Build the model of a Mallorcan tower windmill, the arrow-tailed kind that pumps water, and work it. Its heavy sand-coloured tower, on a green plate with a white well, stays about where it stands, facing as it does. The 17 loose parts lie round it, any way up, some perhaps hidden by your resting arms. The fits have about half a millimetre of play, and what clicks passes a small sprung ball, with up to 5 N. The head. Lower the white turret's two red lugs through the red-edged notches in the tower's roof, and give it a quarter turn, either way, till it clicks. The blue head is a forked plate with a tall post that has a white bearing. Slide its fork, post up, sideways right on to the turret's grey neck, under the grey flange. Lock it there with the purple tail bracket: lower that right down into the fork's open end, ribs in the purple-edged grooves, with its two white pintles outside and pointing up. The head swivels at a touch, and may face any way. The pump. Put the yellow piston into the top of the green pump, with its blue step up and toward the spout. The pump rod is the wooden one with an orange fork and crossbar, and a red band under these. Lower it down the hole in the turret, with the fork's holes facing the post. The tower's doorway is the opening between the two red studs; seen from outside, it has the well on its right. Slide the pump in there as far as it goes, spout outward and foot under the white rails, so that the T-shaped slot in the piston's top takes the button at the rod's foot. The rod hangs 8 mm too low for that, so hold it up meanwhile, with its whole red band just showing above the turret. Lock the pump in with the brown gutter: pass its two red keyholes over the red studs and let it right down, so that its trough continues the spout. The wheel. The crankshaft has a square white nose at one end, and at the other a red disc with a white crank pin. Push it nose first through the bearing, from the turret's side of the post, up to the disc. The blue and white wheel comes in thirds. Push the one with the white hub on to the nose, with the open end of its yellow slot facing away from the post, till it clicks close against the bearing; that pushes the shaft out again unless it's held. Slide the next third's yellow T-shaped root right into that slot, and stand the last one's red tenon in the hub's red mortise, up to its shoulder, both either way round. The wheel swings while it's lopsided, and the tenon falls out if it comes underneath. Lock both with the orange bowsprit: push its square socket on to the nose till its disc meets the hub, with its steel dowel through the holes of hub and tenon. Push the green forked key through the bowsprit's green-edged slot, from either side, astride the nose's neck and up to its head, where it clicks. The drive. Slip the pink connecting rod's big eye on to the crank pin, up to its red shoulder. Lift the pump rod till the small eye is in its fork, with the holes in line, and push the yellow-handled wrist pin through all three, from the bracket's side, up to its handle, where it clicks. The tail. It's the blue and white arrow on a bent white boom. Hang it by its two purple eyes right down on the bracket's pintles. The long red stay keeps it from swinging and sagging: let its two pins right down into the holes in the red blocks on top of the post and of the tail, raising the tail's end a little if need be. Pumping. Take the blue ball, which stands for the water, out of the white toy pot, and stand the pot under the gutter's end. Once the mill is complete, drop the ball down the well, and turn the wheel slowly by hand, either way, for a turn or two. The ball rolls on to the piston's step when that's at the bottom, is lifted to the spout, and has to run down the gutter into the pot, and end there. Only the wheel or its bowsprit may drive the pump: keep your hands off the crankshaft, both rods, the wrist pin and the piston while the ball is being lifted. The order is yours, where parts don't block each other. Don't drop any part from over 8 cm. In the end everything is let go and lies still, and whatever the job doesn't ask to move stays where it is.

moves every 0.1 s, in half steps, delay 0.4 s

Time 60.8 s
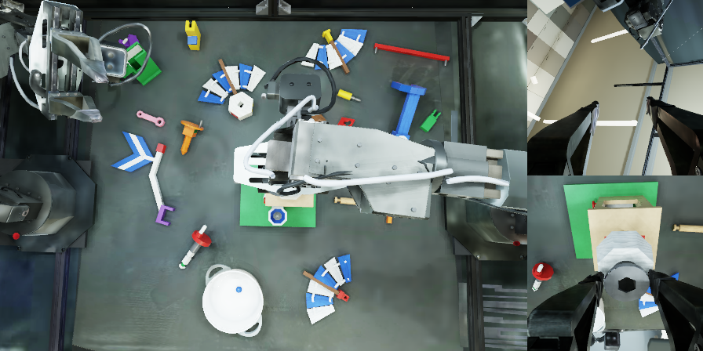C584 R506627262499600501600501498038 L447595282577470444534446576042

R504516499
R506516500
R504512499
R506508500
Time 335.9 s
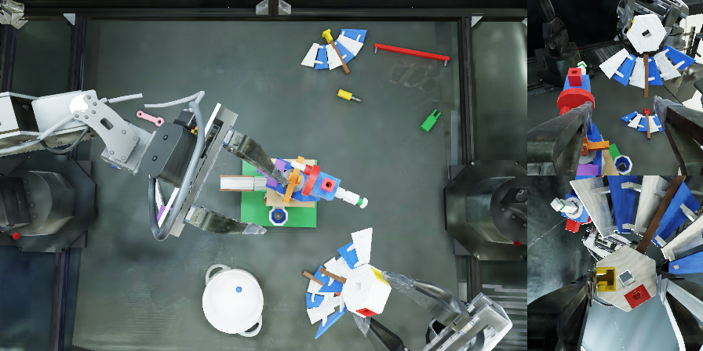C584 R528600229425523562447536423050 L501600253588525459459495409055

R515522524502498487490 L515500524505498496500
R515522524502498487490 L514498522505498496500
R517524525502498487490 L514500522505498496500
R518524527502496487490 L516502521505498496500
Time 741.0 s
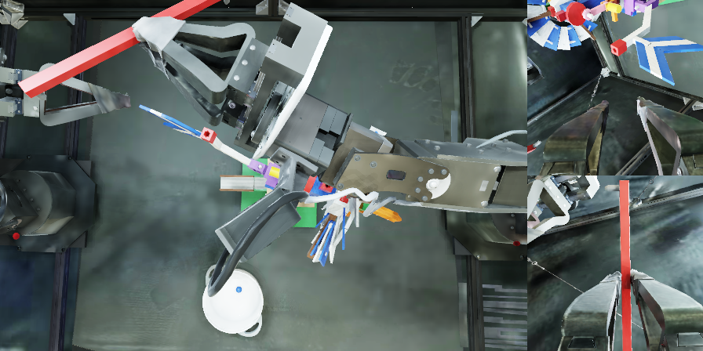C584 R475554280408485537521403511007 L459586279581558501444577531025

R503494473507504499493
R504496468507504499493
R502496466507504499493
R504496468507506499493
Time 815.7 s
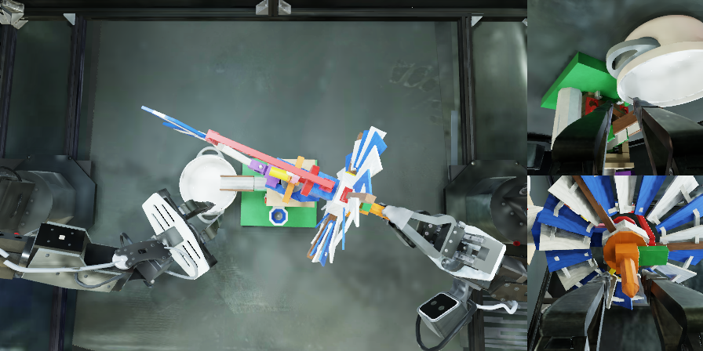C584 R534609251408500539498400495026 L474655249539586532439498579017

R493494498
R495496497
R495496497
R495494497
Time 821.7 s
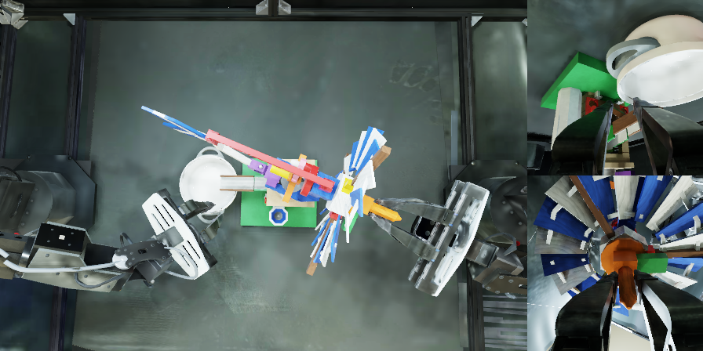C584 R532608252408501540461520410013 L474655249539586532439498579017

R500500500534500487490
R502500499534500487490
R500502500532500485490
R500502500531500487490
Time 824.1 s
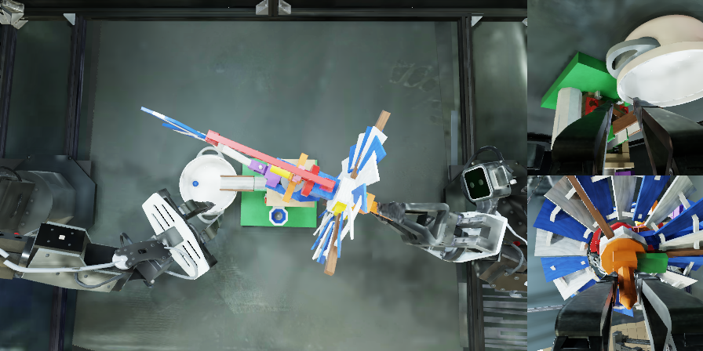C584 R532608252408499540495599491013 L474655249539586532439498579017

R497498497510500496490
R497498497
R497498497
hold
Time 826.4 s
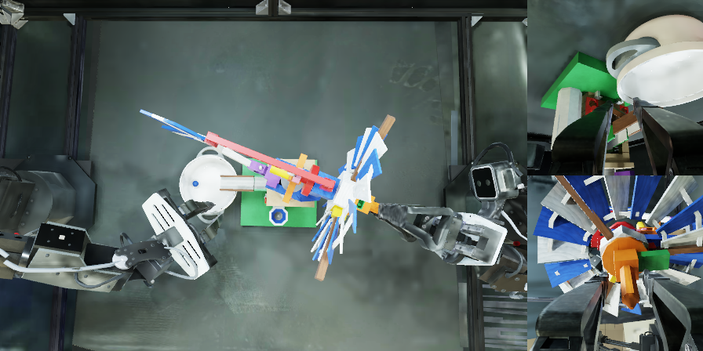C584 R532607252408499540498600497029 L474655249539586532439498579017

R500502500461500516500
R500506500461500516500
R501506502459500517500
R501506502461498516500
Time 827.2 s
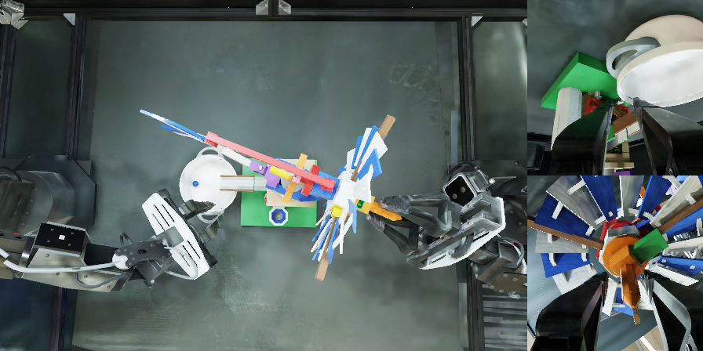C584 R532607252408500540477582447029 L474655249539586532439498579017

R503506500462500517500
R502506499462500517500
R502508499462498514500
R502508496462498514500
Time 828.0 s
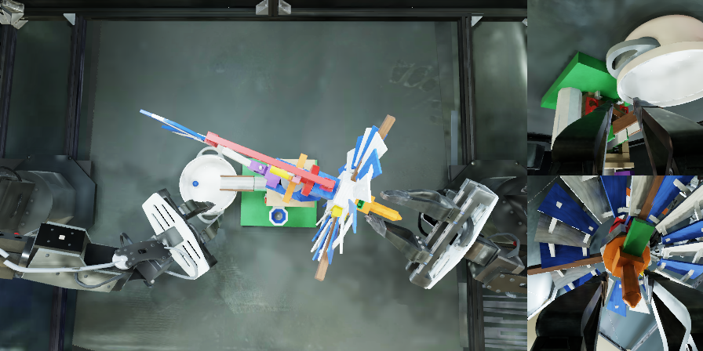C584 R532607253409500541463541417029 L474655249539586532439498579017

R502506496459498517500
R502506496475498511500
R502506496490498504500
R502506496
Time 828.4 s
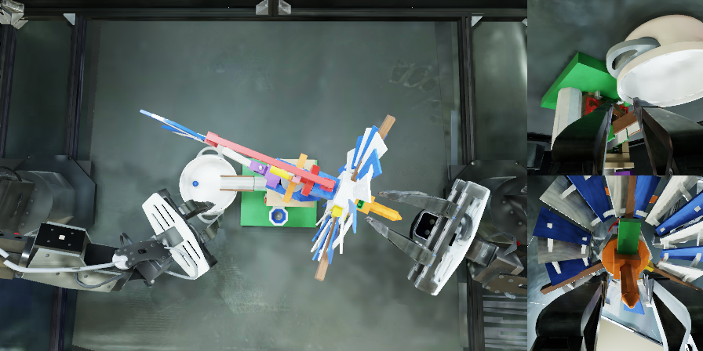C584 R532607253408500540460511409029 L474655249539586532439498579017

R502506496
R502506496
R502506496
R502506499
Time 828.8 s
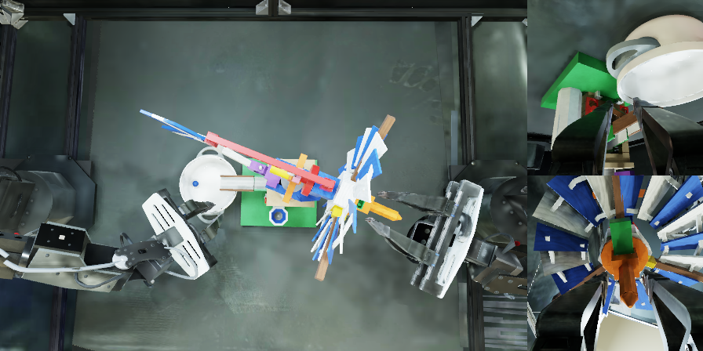C584 R532607252408500540460499408029 L474655249539586532439498579017

R501504502
hold
hold
hold
hold
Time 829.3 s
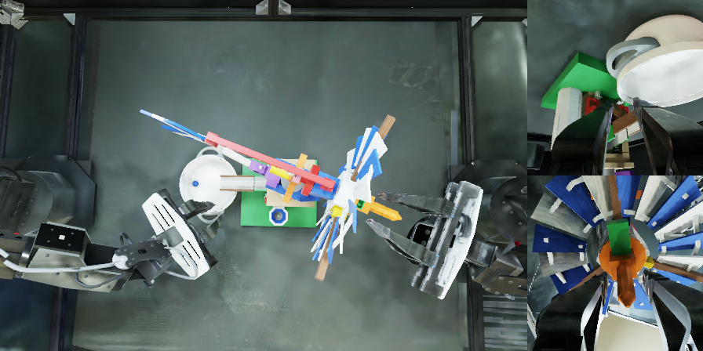C584 R532608252408501539461499408029 L474655249539586532439498579017

R501500502485500507500
R501500502469500513500
R500500500463500516500
R500500500462500517500
R499500498462500517500
R497498497461500516500
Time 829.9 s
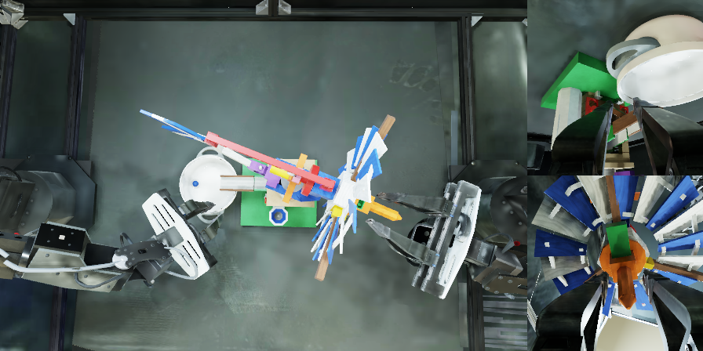C584 R532608252408501539461489409029 L474655249539586532439498579017

R499498496461500516500
R499498496459500517500
R498496494458498518500
R496496495458500518500
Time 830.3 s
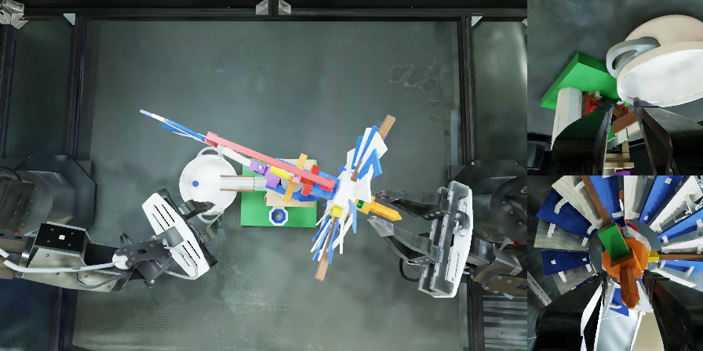C584 R532609252408501539463462415029 L474655249539586532439498579017

R496494495460500519500
R495494494460500519500
R496494495459500520500
R496492495458498518500
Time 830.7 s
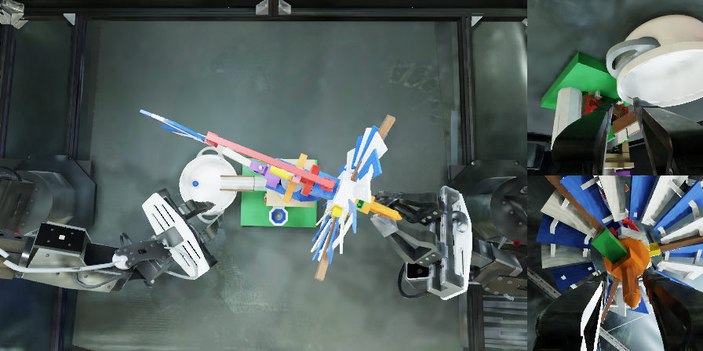C584 R532609252408501539469438428029 L474655249539586532439498579017

R498492494458498518500
R496490495458500518500
R496490495456500520500
R496490495457500521500
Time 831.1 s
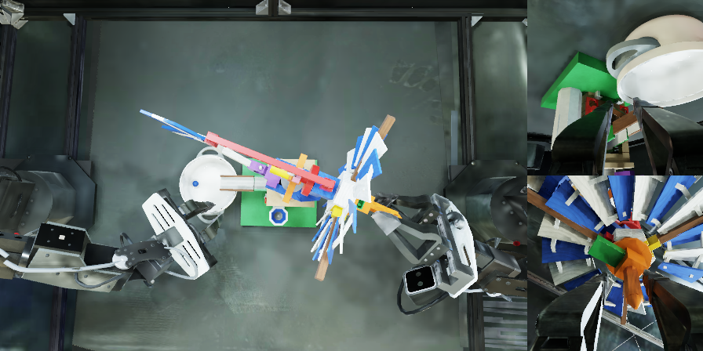C584 R532609252408501539477419447029 L474655249539586532439498579017

R496490495457500521500
R498490494456500520500
R498492494472500514500
R496492495487500506500
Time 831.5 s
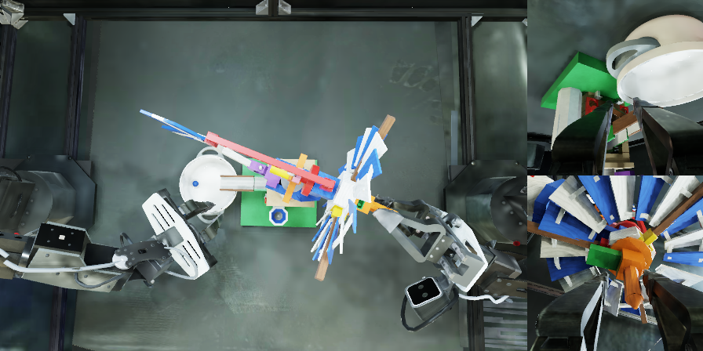C584 R532609252408501539485407467029 L474655249539586532439498579017

R496492495495500504500
R496492495
R497492497495500504471
R496492495497500503471
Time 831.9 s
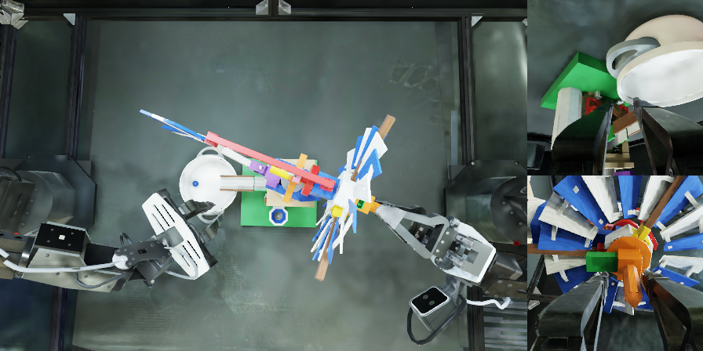C584 R532609252408501538494401486029 L474655249539586532439498579017

R497494497497500503484
R499500498497500500488
R499498498500500500488
R499498498500498500488
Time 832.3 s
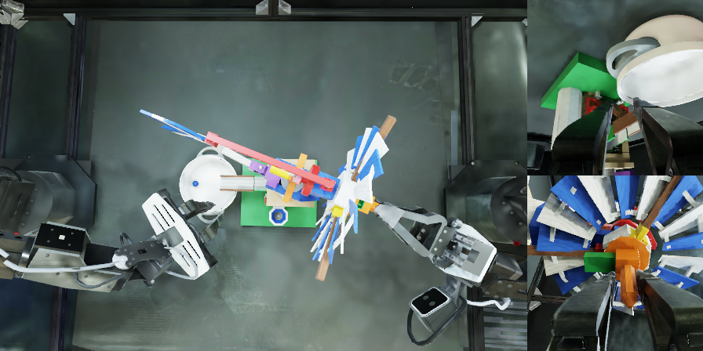C584 R532608252408500539495401487013 L474655249539586532439498579017

hold
hold
hold
hold
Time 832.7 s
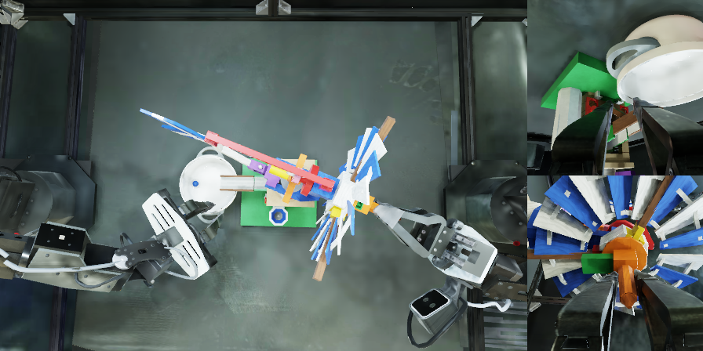C584 R531608251408500539495401488013 L474655249539586532439498579017

hold
R501500502512500495490
R500500500523500490490
R501500502529500488490
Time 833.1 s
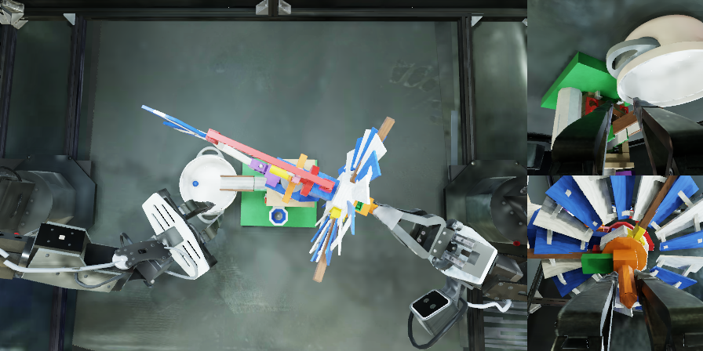C584 R531608251407500538495401488013 L474655249539586532439498579017

R501500502531502487490
R501502502531500487490
R501500502531500489490
R501502502531500489490
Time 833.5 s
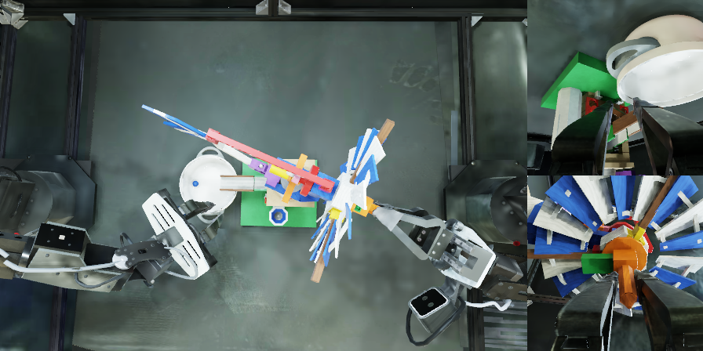C584 R531608251407500538490403477013 L474655249539586532439498579017

R501504502534500487490
R503504503534502487490
R501504502534500487490
R501504502534500487490
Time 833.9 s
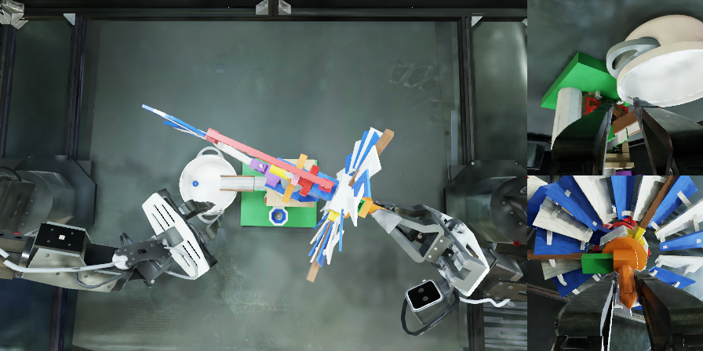C584 R531608251407500538483410459013 L474655249539586532439498579017

R503504503535500485490
R503504503532502485490
R503504503532502485490
R503504503532500488490
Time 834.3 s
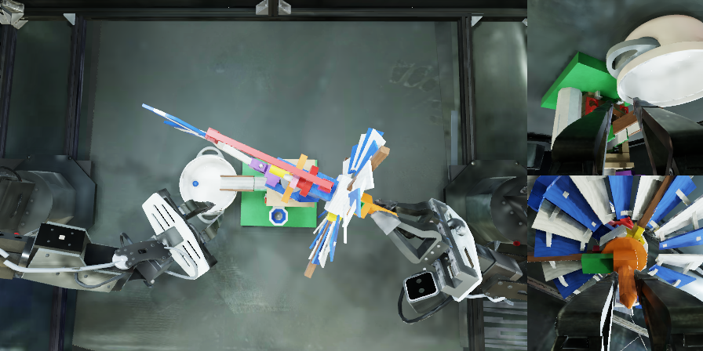C584 R531608251408500538476422442013 L474655249539586532439498579017

R503502503532500488490
R503504503534500487490
R503504503534500487490
R503504503534500487490
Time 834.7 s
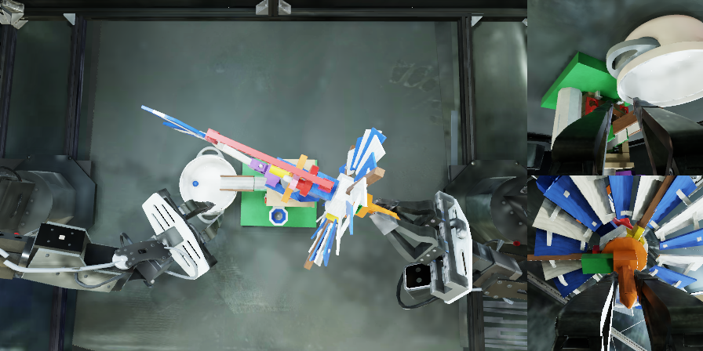C584 R531608251408501538469437428013 L474655249539586532439498579017

R503504503534500487490
R503504503534500487490
R503504503532500485490
R504504502535500485490
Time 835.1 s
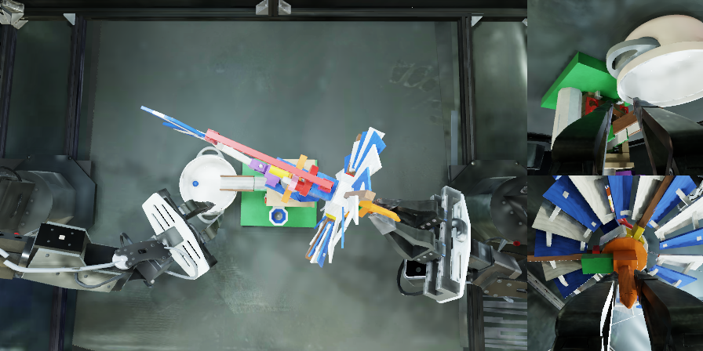C584 R531608251408501539465455418013 L474655249539586532439498579017

R503504503535502485490
R504504502534502487490
R503504503532500485490
R503504500532500485490
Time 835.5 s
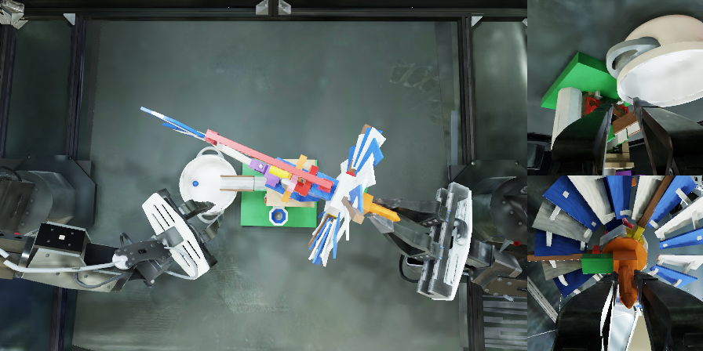C584 R531608252408501539463473411013 L474655249539586532439498579017

R503504503534500487490
R503504503534500487490
R503504503535500485490
R503504503523500490490
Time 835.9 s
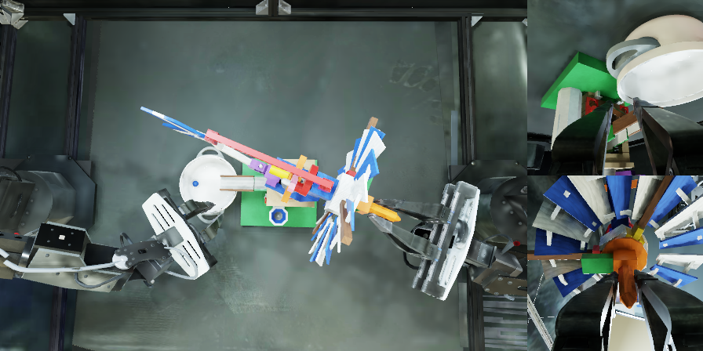C584 R531608252408501539461494408013 L474655249539586532439498579017

R503504503512500495490
R503504503506502498490
R503506503
R503504500
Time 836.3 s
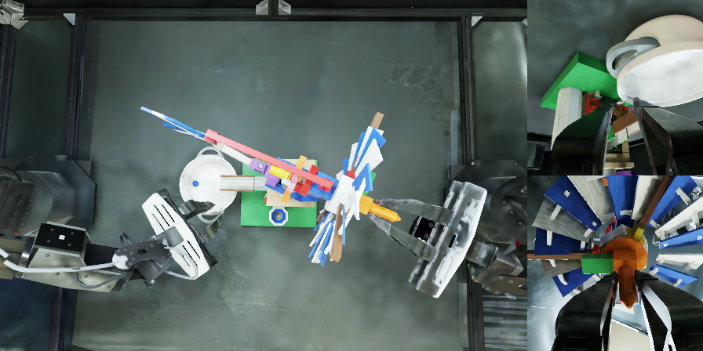C584 R531608252408501539461516409013 L474655249539586532439498579017

R503504500
R502506499
R501506502
R501504502
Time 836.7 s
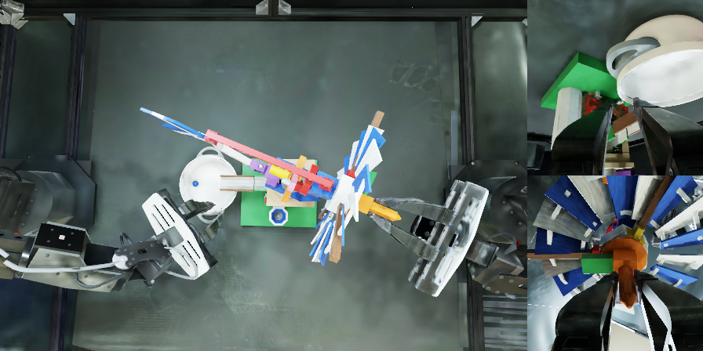C584 R532608252408501540461516409013 L474655249539586532439498579017

hold
R500502500512500495490
R500502500523500490490
R500502500529500488490
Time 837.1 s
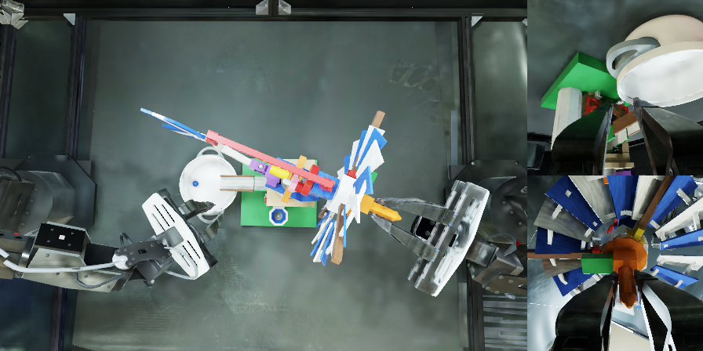C584 R532608252408501540461518410013 L474655249539586532439498579017

R500500500529500488490
R501500502531500487490
R500498503531500487490
R500500503529500488490
R500500503529500488490
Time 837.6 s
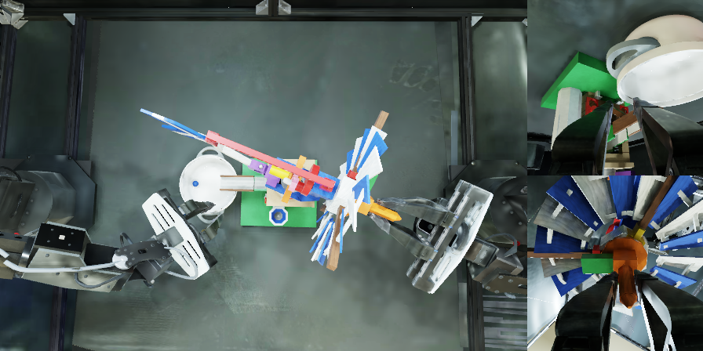C584 R532608252408500540463535414013 L474655249539586532439498579017

R501500502529500488490
R501500502531500487490
R500500503531500487490
R500498503529500488490
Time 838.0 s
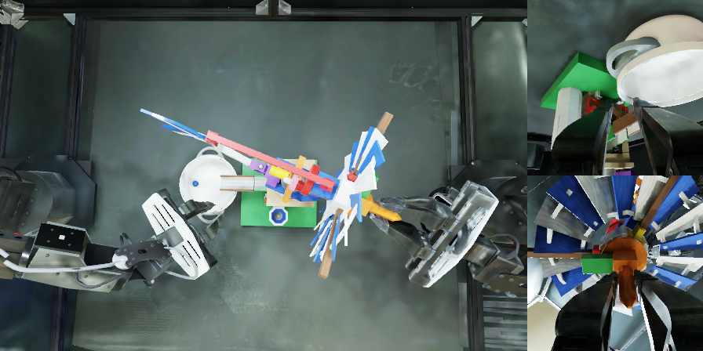C584 R532608252408500540466553422013 L474655249539586532439498579017

R500500503529500488490
R501500502528500486490
R500500503531500487490
R500500503529502488490
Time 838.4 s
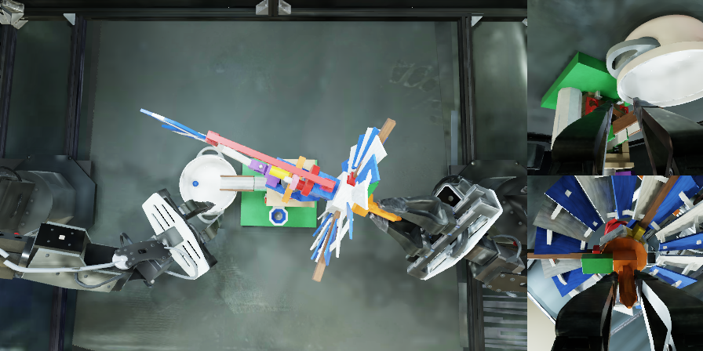C584 R532608252408500540471570435013 L474655249539586532439498579017

R498498501531500487490
R500500503531500487490
R498500501529500488490
R498498501529502488490
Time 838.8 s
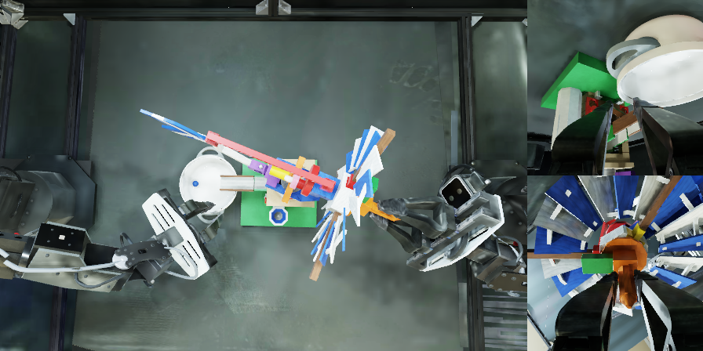C584 R532608252408500540479585452013 L474655249539586532439498579017

R500498503531502487490
R498498501531502487490
R498498501528500486490
R499496498526500488490
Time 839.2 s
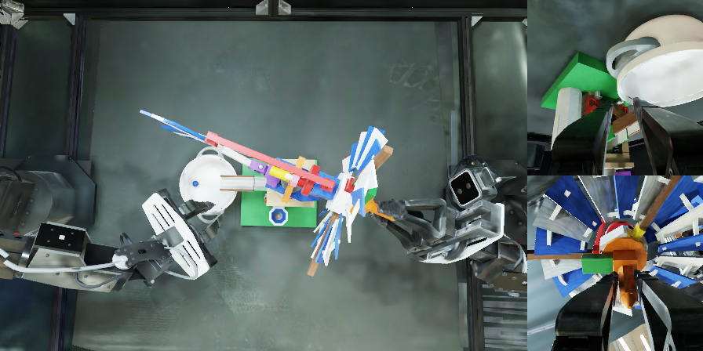C584 R532608252408499540486594470013 L474655249539586532439498579017

R497496500526500488490
R498496501529502488490
R498496501529500488490
R497496500529500488490
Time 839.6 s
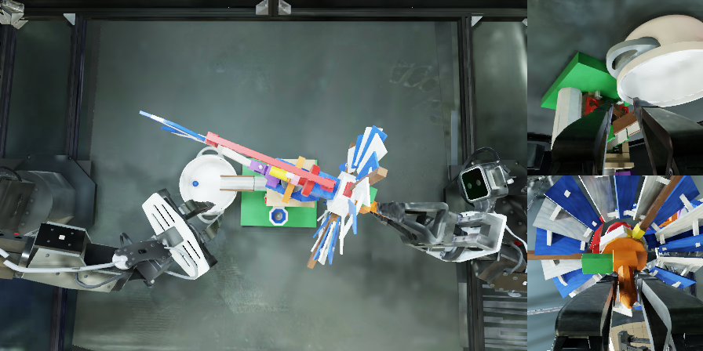C584 R532608252408499540494599487013 L474655249539586532439498579017

R497496500518500493490
R498496501506502498490
R497496500
hold
